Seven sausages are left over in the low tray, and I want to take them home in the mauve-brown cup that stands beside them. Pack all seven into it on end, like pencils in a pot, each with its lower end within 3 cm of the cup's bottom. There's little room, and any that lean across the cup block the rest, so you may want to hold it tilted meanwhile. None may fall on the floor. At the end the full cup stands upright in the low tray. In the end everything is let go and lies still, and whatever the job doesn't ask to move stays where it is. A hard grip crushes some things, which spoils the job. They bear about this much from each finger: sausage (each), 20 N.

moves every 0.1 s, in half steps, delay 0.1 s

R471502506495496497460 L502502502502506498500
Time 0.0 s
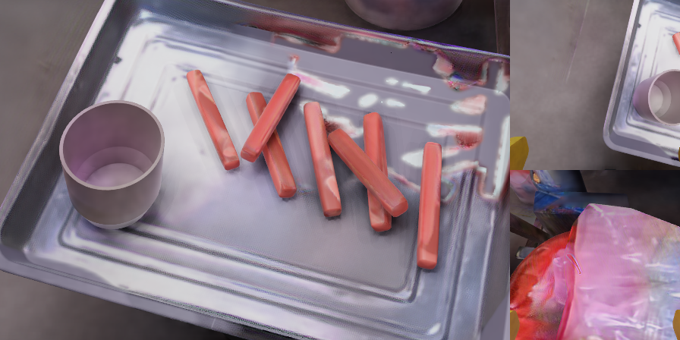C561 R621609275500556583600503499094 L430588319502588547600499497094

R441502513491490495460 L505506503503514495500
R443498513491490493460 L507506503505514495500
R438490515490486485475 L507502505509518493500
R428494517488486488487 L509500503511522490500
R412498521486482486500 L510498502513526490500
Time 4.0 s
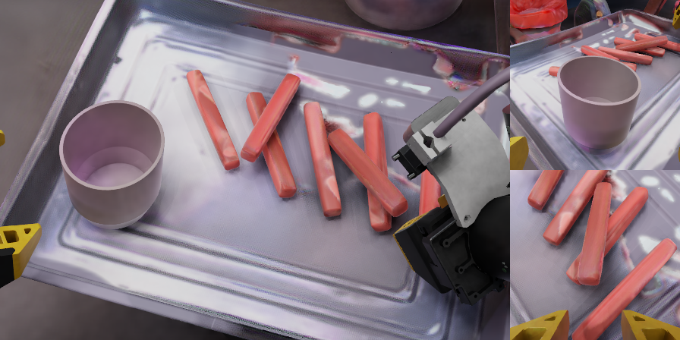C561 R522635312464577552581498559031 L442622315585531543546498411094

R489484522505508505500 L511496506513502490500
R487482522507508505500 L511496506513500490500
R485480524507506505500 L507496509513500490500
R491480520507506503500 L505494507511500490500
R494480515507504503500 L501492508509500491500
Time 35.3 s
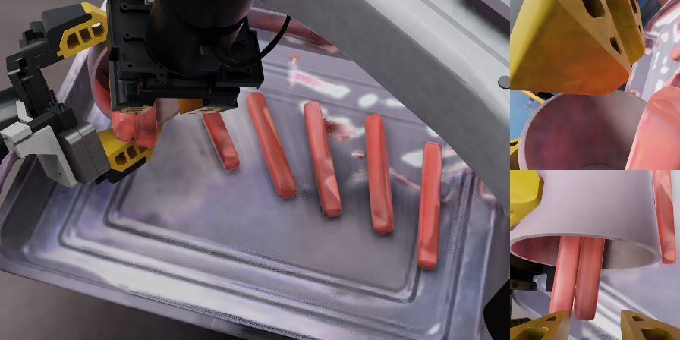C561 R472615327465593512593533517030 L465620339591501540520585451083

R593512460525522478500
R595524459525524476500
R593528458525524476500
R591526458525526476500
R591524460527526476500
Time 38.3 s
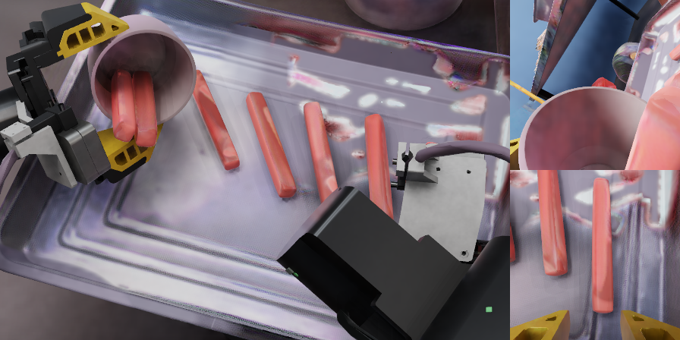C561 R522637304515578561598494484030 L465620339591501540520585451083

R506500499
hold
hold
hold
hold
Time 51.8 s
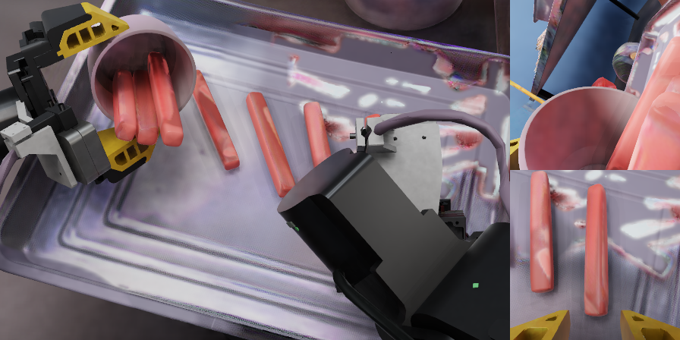C561 R515638313503575567600497500030 L465620339591501540520585451083

hold
hold
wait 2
R499514508
R500524516
R505532519495500497500
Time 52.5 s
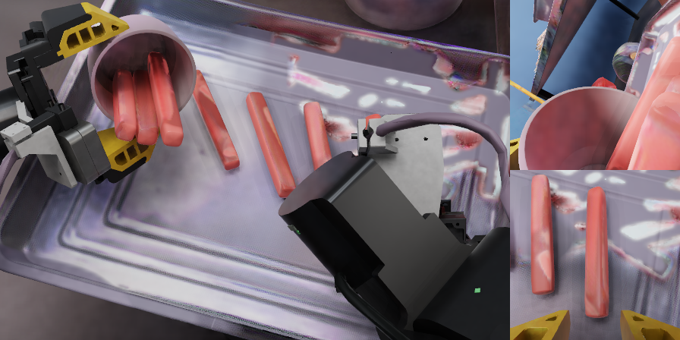C561 R514639315501573569600499499030 L465620339591501540520585451083

R509538517493500493500
R506534513493500495500
R504530512493498495500
R506530511493498497500
R506530511493498497500
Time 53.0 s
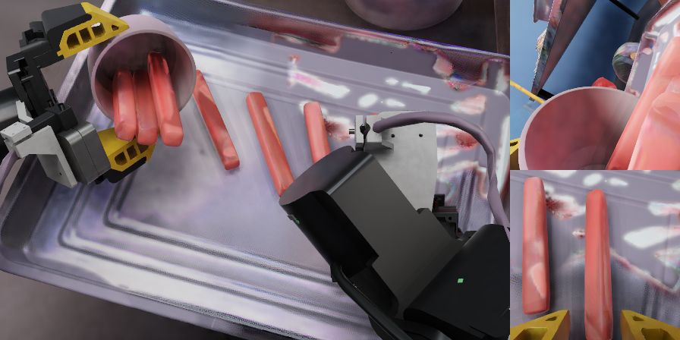C561 R514642317503573569600498498030 L465620339591501540520585451083

R505530509491498495500
R503526506491496495500
R503520504493496497500
R500514502494496499500
R502516502493498497500
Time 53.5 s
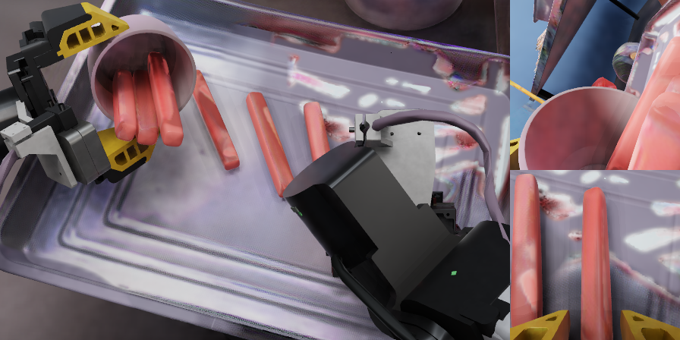C561 R515644318503573568600498498030 L465620339591501540520585451083

R502514502493498497500
R502514502493498497495
R500510502496498499495
R500506500498498498494
R498502500498498500494
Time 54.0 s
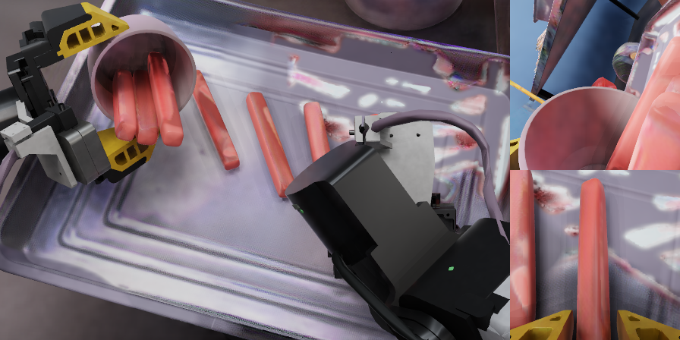C561 R515646318503575566600496499022 L465620339591501540520585451083

R500500502500500500494
R500500502500500500494
R500500502500500500495
hold
hold
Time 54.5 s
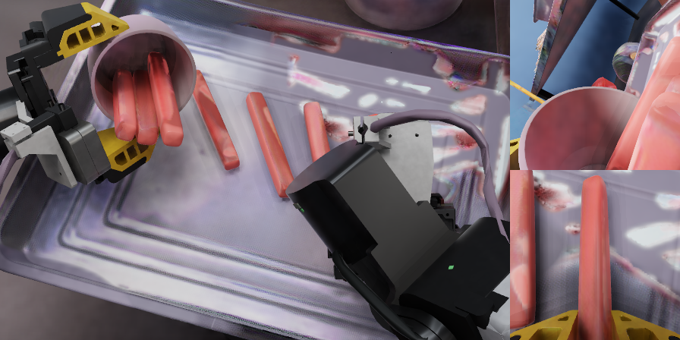C561 R515646318503575566600496499017 L465620339591501540520585451083

hold
R498480500
R496462501498500502500
R486436502495498505500
R473412508496496511500
R456394515495494519500
R446388516493492523500
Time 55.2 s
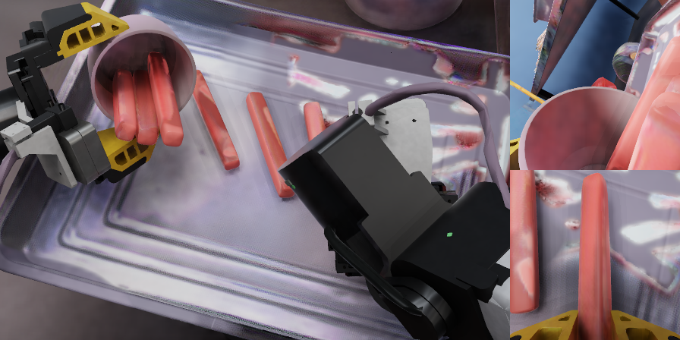C561 R513637318503581558600494502017 L465620339591501540520585451083

R439392513488490526500
R437400510483488525500
R434408508479488523500
R434412504479486523500
R434412504480486525500
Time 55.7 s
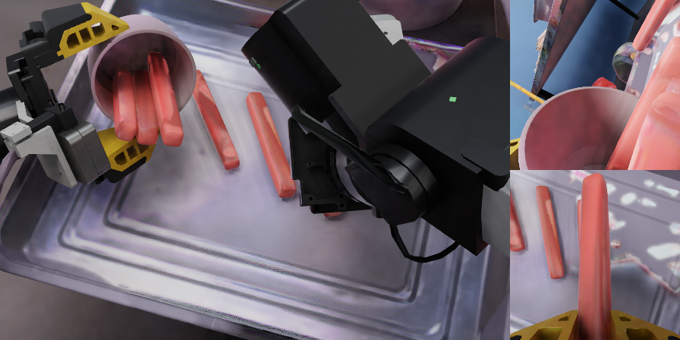C561 R504621319492588547600504508016 L465620339591501540520585451083

R434412502478486526500
R433418496477486524500
R430426490477486524500
R430436480475486524500
R429444472475486524500
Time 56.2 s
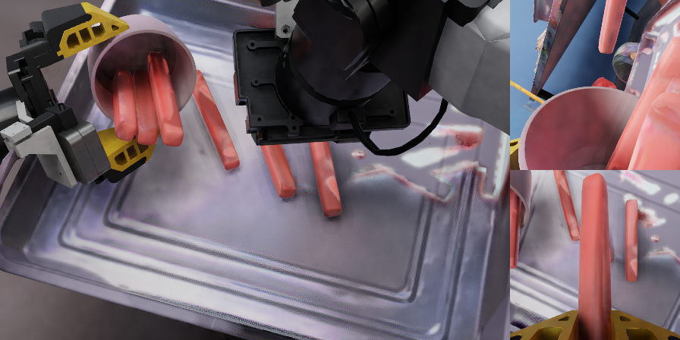C561 R494607319481593530598516513016 L465620339591501540520585451083

R428456468475486522500
R430466466477488520500
R438474467480488517500
R447484472484492515500
R454488479488494514500
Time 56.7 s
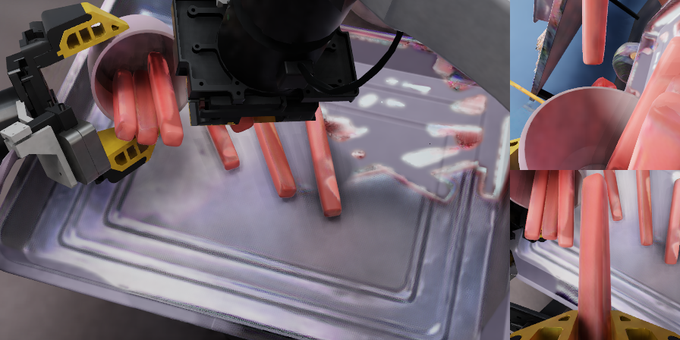C561 R483603316471595514595526517016 L465620339591501540520585451083

R459492482492496511500
R465492483493496509500
R467490483493496507500
R467488485495496507500
R467490485495496507500
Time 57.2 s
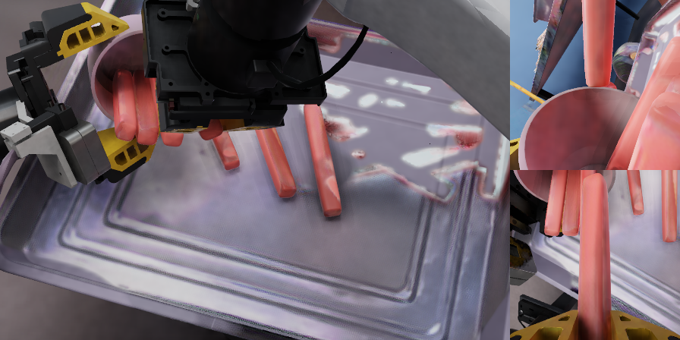C561 R479604316469594510594529517016 L465620339591501540520585451083

R469492484495496507500
R478490485495498507500
R483488484497498507500
R486486486499498506500
R486486486
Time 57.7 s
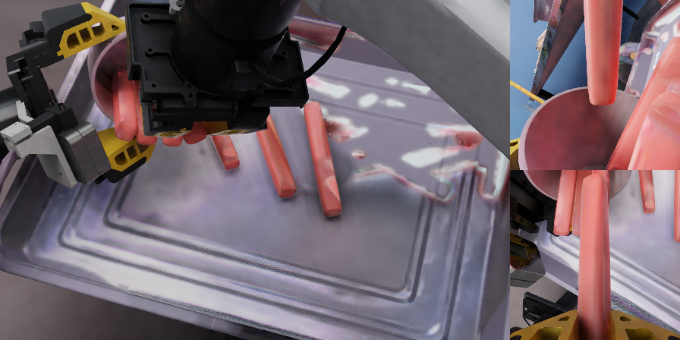C561 R477604315468594508594530517016 L465620339591501540520585451083

R488486488
R488486488
R488486490
R493486493
R497490496
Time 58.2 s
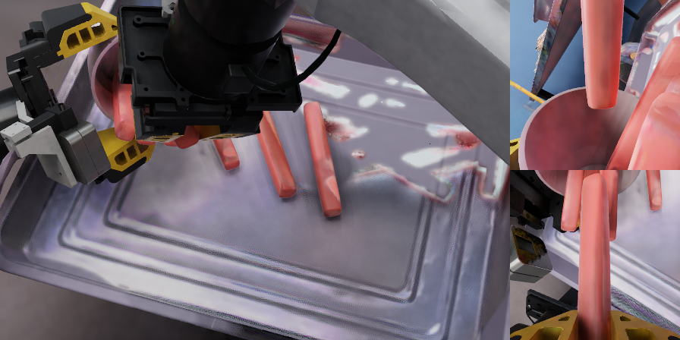C561 R475603314466594507593532518016 L465620339591501540520585451083

R502494498
R502494498
R502494498
R502496498
R502496500
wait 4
R491512524498502502500
R483526545497502505500
R474542558495504507500
R480552554494502503500
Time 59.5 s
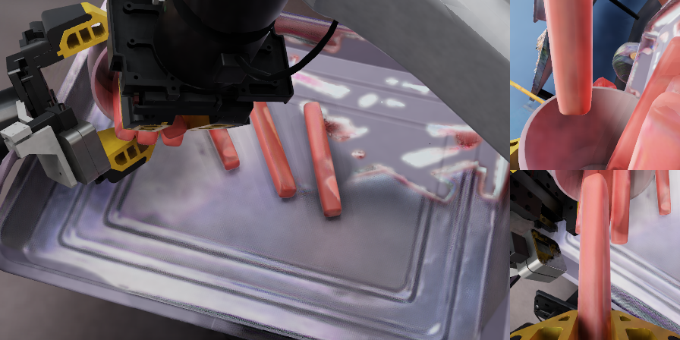C561 R472604318462592509592536517016 L465620339591501540520585451083

R485554547492502499500
R486544541
R484540543496500503500
R488540540
R491536536496500501500
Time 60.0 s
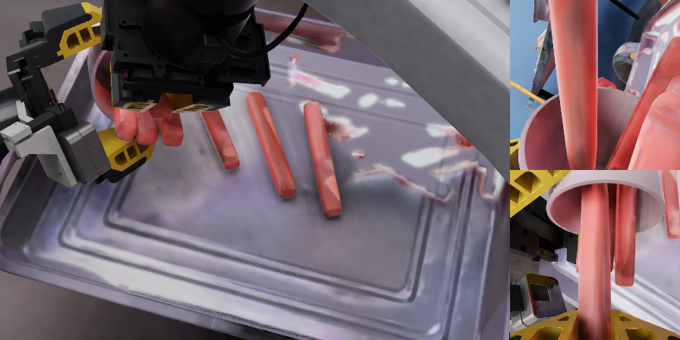C561 R470608323461592508591538515016 L465620339591501540520585451083

R493536531
R493534531496500501500
R493534531
R493534531
R492534529496500501500
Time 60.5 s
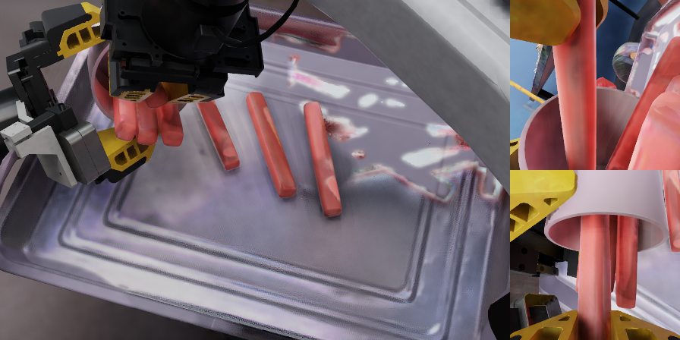C561 R469610327460591507591539515016 L465620339591501540520585451083

R495532523
R499528520
R498526516
R498526516
R500526516498500498514
